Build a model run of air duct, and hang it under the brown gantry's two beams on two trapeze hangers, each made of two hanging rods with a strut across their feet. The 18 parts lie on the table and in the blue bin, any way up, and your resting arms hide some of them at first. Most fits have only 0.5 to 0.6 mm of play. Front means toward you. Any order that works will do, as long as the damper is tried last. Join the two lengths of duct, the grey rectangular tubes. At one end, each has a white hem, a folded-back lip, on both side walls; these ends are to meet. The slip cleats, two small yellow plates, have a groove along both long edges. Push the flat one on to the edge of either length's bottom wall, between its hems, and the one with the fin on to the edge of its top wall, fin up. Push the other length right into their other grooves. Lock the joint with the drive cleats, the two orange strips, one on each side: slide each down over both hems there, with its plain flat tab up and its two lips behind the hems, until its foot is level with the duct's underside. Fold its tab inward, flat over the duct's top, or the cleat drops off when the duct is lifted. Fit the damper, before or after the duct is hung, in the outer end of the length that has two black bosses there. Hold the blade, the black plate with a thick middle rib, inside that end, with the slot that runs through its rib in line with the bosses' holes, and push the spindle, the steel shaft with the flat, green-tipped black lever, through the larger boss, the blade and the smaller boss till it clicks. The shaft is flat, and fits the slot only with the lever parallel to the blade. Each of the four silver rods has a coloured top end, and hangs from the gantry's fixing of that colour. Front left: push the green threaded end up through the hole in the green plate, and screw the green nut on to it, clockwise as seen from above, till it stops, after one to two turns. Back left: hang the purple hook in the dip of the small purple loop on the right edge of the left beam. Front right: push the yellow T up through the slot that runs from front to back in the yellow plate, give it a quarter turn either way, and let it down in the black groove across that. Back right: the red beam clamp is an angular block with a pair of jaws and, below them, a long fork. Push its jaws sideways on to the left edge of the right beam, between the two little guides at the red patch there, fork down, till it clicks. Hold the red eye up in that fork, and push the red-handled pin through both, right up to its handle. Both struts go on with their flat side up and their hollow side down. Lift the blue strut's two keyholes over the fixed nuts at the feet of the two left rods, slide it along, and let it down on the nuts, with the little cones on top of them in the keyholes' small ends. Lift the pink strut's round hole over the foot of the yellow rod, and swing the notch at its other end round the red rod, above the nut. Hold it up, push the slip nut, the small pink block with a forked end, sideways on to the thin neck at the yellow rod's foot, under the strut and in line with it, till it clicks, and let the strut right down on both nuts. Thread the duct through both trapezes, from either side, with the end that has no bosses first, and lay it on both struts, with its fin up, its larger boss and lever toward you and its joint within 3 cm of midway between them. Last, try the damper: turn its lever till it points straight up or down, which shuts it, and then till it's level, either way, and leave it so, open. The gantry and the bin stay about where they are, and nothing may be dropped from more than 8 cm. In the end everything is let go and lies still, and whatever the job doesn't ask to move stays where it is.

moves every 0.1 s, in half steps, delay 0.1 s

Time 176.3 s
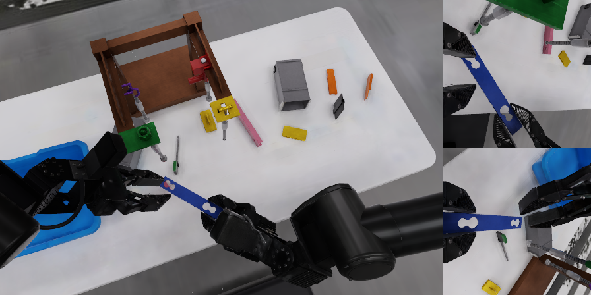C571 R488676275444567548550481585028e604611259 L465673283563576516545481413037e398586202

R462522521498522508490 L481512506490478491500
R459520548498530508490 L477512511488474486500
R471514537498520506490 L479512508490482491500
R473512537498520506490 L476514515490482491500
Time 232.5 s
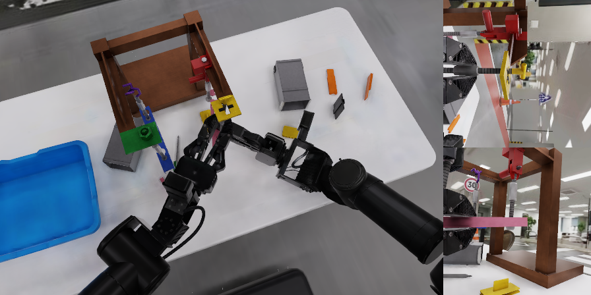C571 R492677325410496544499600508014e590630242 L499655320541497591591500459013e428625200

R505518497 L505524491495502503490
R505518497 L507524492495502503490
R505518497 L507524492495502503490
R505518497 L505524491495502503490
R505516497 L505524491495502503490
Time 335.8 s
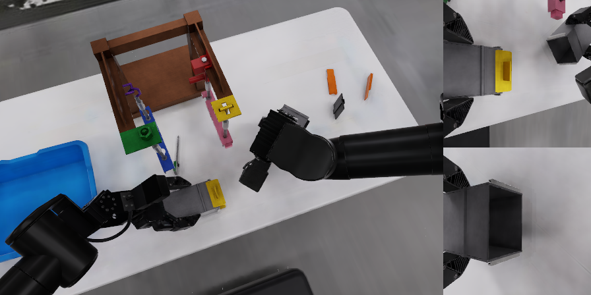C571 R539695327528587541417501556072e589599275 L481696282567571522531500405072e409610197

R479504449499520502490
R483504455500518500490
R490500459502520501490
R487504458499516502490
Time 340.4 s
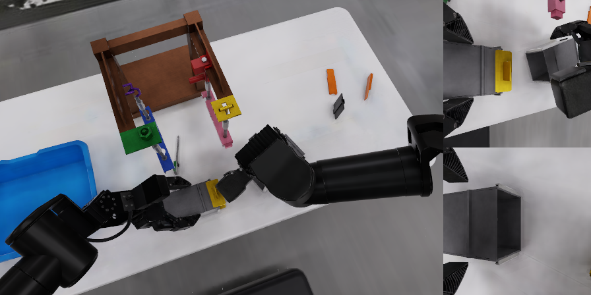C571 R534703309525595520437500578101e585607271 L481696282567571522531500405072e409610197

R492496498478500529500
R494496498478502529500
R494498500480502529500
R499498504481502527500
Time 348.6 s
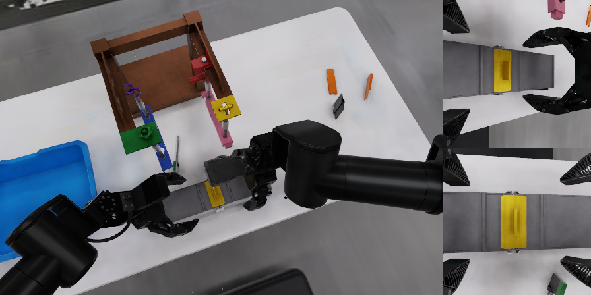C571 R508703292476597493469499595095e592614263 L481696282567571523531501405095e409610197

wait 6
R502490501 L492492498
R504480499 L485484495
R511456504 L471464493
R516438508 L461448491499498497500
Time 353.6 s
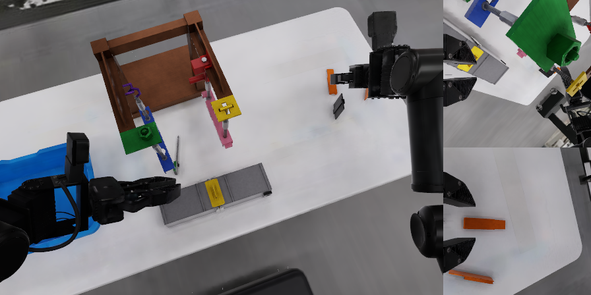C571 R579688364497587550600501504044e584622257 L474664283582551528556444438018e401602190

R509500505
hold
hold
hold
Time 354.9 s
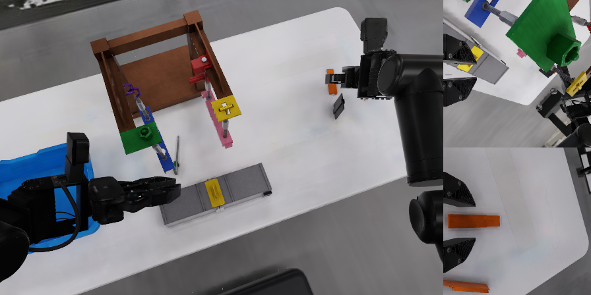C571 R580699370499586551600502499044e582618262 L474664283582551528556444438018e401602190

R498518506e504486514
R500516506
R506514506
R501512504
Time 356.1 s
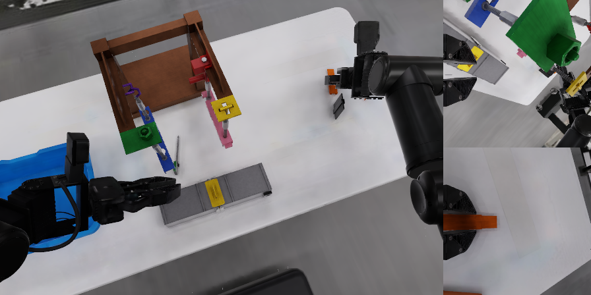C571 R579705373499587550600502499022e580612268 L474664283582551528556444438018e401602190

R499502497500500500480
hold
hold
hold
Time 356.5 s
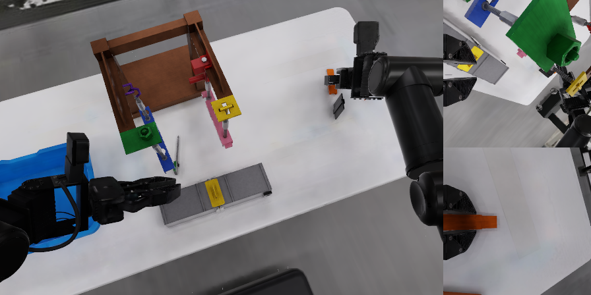C571 R579705373499586550600502499022e580613268 L474664283582551528556444438018e401602190

hold
R501490498
R501480498
R497456497504498501490
R494436494506496500490
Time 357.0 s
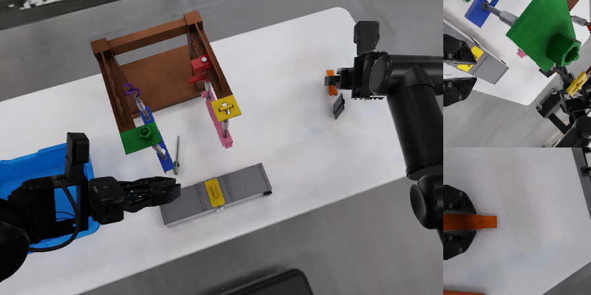C571 R578703371499587549600502499022e581615265 L474664283582551528556444438018e401602190

R479448480513492500490
R459466465516486501490
R457486457514486502490
R458486461516486503490
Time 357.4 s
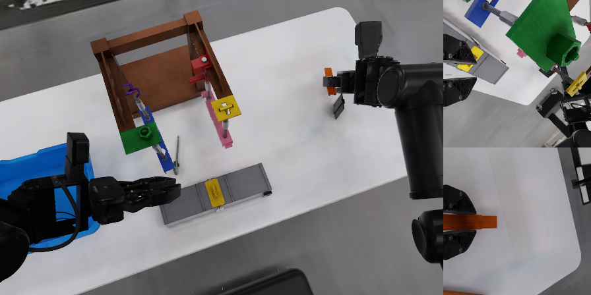C571 R573695365494583555600502507022e585624254 L474664283582551528556444438018e401602190

R455484458518484504490
R447488451518484502490
R445488450518484502490e534522429
R443488450516482503490e539514433
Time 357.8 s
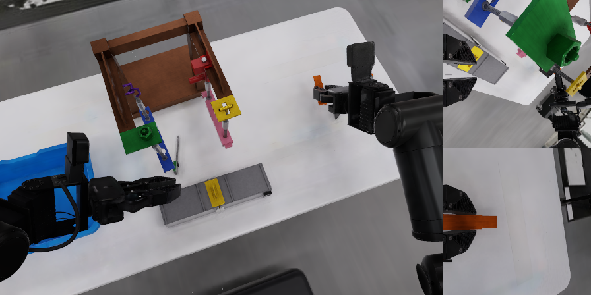C571 R563692356486576564598503517022e588632239 L474664283582551528556444438018e401602190

R455488452517482499490
R447486449518482502490
R446488447516482503490
R447488449516482501490
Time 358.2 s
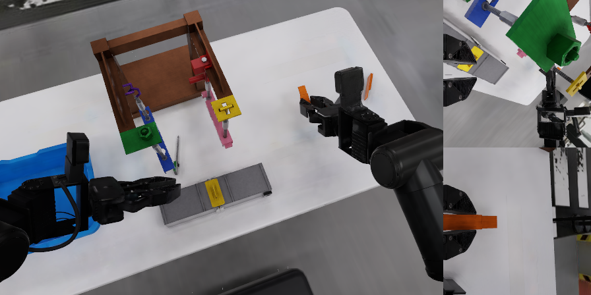C571 R552690346477567570595502530022e595634225 L474664283582551528556444438018e401602190

R447488451518482502490
R443490448516482503490
R446490447516482503490
R445486448518482504490
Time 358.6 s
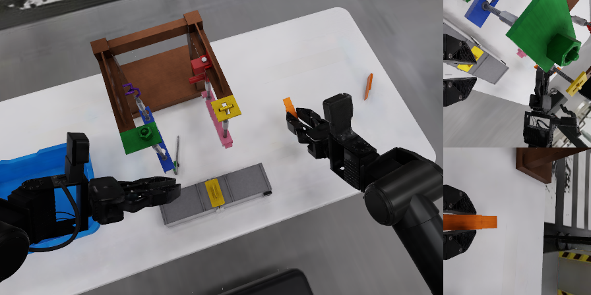C571 R542688336467558574591499541022e599634214 L474664283582551528556444438018e401602190

R446488447516482503490
R444488446516482503490e524490472
R443488448516484503490e521490475
R444490446516482501490
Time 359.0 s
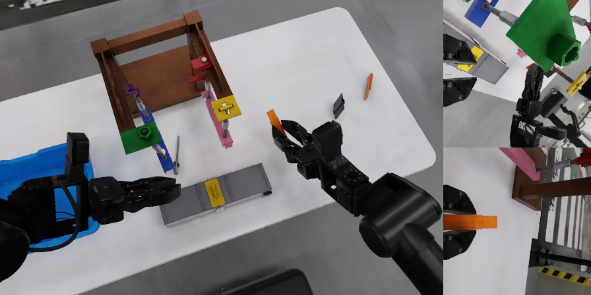C571 R531685326456548576585495552022e603633207 L474664283582551528556444438018e401602190

R444486446518482504490
R446488447516482503490
R446494447514482502490
R445490448516482503490
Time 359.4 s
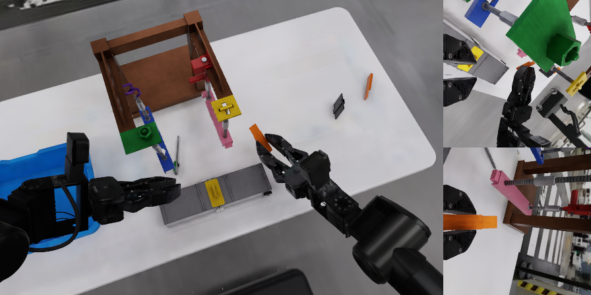C571 R520682315446538575578489561022e605631202 L474664283582551528556444438018e401602190

R446492447516484503490
R447492445516484503490
R446490447516482503490
R446490447516482503490
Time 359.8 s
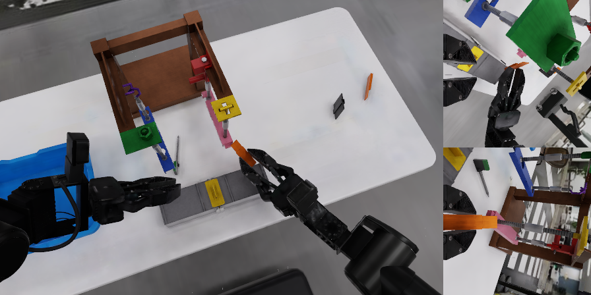C571 R509680305437527572571483569022e605631200 L474664283582551528556444438018e401602190

R447490449516484503490
R449490452516484503490
R466492470510490503490
R472492476508492502490
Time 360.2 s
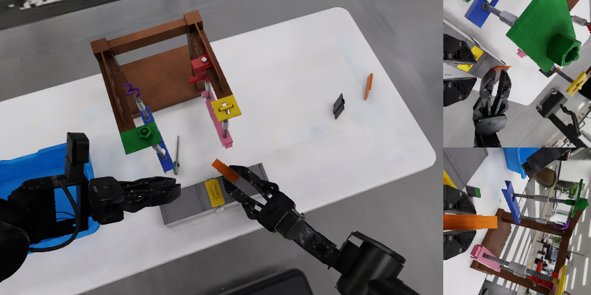C571 R499679295428519567563476574022e604631200 L474664283582551528556444438018e401602190

R469488473510490501490
R469490471510490503490
R475492479508492502490
R478494482506494502490
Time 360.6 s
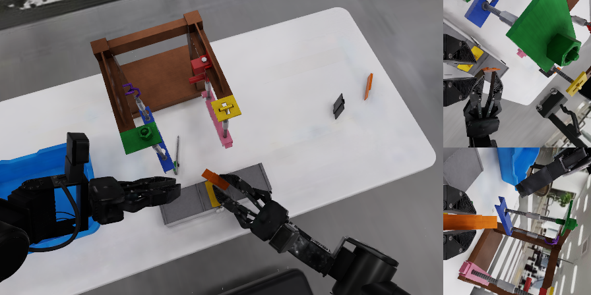C571 R494678289424514563558472576022e603632200 L474664283582551528556444438018e401602190

R482492486506496502490
R490494492
R491494495504496501490
R488492492
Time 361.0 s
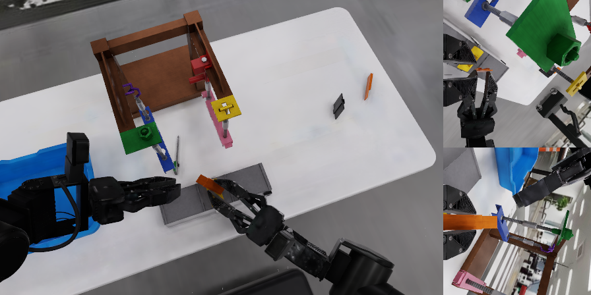C571 R491677287422512562557470577022e602632201 L474664283582551528556444438018e401602190

R487494489504496501490
R487492489504496501490
R488494492
R493494496
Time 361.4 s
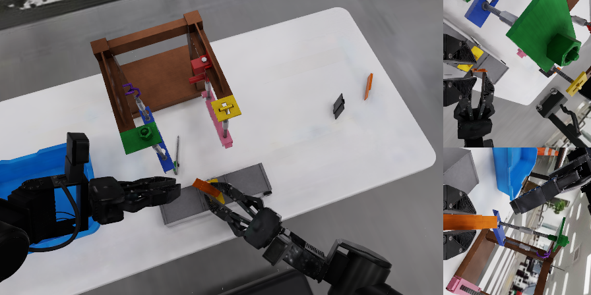C571 R489677285421511560555469578022e601633201 L474664283582551528556444438018e401602190

R496494499
R497494501
R497494501
R497494501
R497494501
R498496499
R498496499
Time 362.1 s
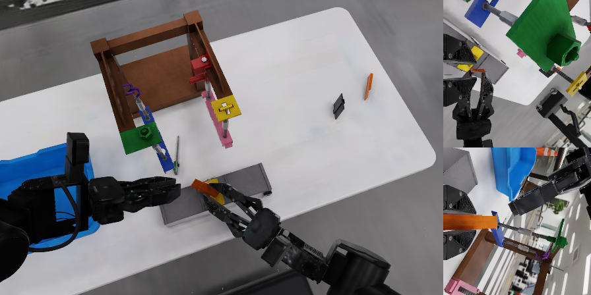C571 R489676285421511560555468578022e601633201 L474664283582551528556444438018e401602190

hold
hold
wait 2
L506502502
L513506504
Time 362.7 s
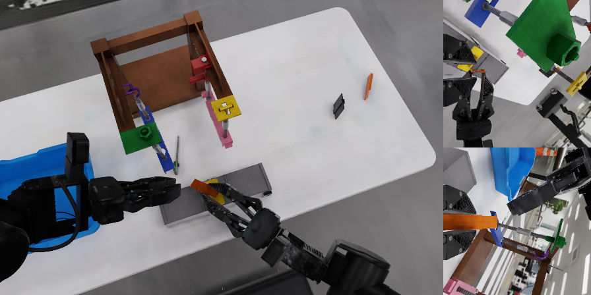C571 R489676285421511560555468578022e601633201 L474664283582551528556444438018e401602191

L525516506
L532522506
L524516504
L517514506
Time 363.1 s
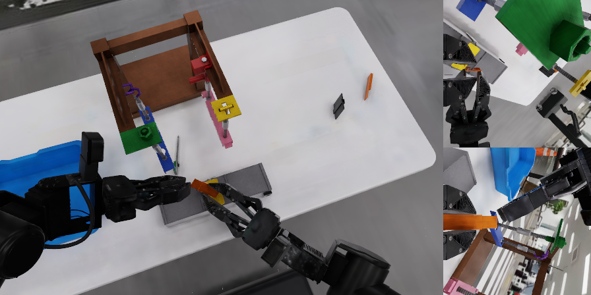C571 R489676285421511560555468578022e601633201 L479667284582551528555444438018e404605193

L516514508
L520512504
L513510504
L511510504
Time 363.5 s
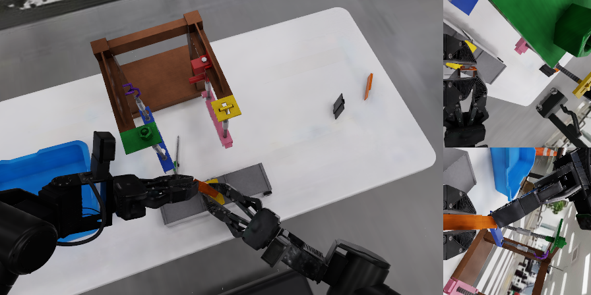C571 R489676285421511560555468578022e601633201 L483669286582551528555444438018e405607194

L511510504
L508508502
L506508502
L507508504
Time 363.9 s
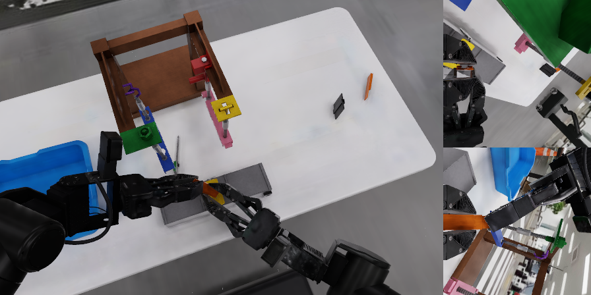C571 R489676285421511560555468578022e601633201 L485670286582551528555444438018e407608195

L508506502
L502504501500500500483
L497502501500500500483
L500502500500500500490
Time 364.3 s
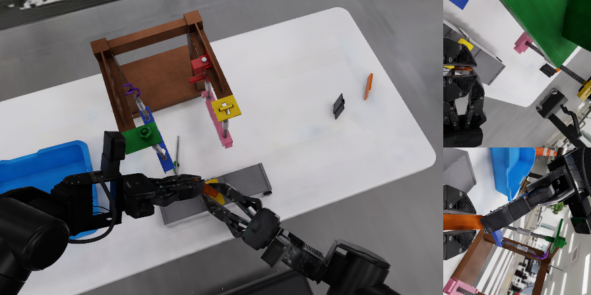C571 R489676285421511560555468578022e601633201 L486671287582551528556444439006e407608196

hold
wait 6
R500500500502500501514
R500500500502500501511
R500500500500498500509
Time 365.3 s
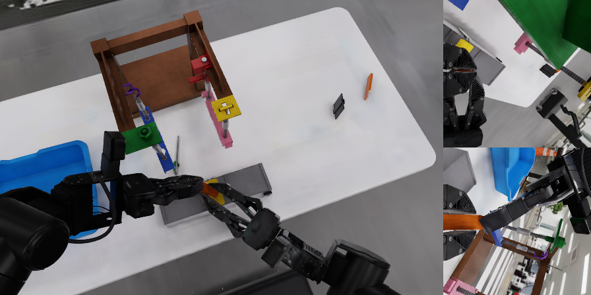C571 R489676285421510560555468577026e601633201 L486671287582551528555444438001e407609196

hold
L497498501
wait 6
R508500494
R517500487
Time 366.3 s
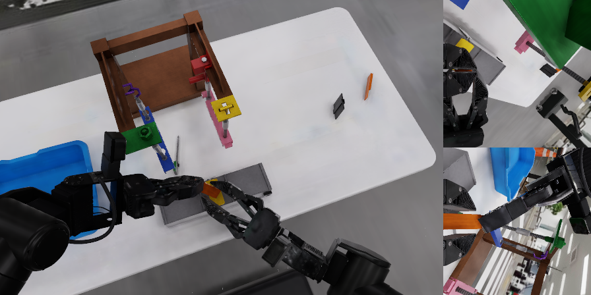C571 R489676285420510559554468578032e602632201 L486671286582550528555444438001e407609196

R536498474500502500500
R549498466499504497500
R551514466502504486500 L499496496503502505499
R547524473507506479500 L501494490504506508499
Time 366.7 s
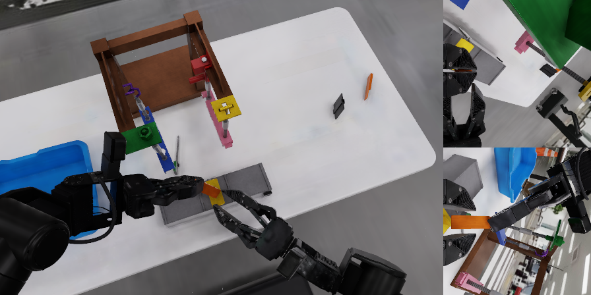C571 R496677279421512561554466577032e607629197 L486671286581551528556444438001e407608196

R544536481509508471500 L502486480508514515499
R544544483511508466500 L504482470511520523499
R541544484511508466500 L509482471515522526499
R540546486511508466500 L513488473515522526499
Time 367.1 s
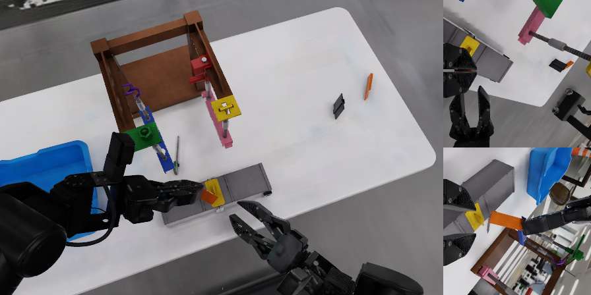C571 R506685275429524566548449571032e612625192 L486669282577560523555456429001e405605196

R539544485511508468500 L517496480513522525499
R535540484509508471500 L519504487511520523499
R519522487506506483500 L517504493508512513499
R509514490503504490500 L519510494508514515499
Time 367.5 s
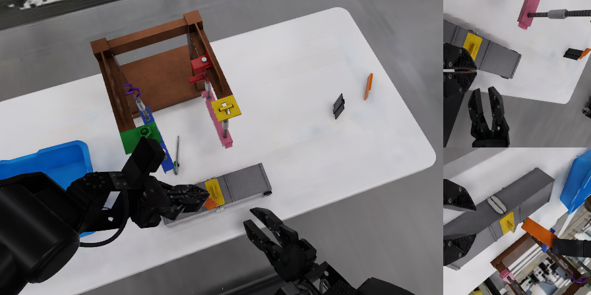C571 R514694273439534572538433564032e613623188 L489668278569570518551471419001e404602199

R510512495503502490500 L520516496511520523499
R508510496502502492500 L529514495513522523499
R501504496 L525514494512518521499
L519510494508514515499
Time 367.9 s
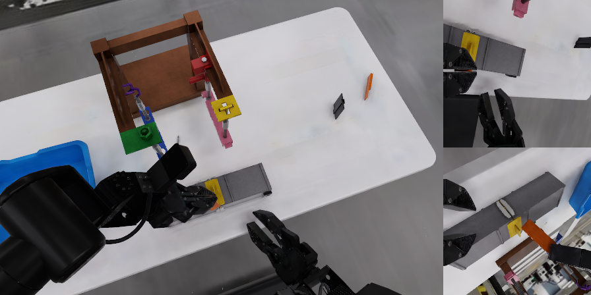C571 R516696272442535573536430562032e612623187 L492672277559579516543486411002e406601204

L514508496506512513499
L511508497506510513499
L516508495506510513499
L514508496507510511499
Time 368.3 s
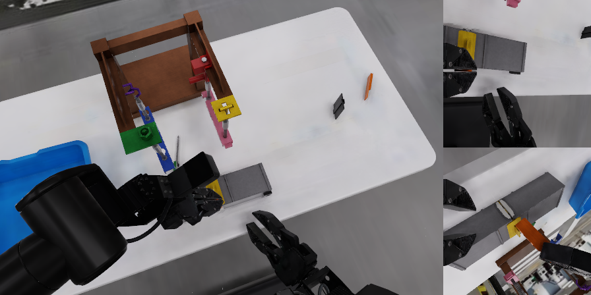C571 R515696272442535574536430562032e612623187 L495673277553584516537494407002e408601209

L513506498505510510499
L509506499503510509499
L509502499503506505499
hold
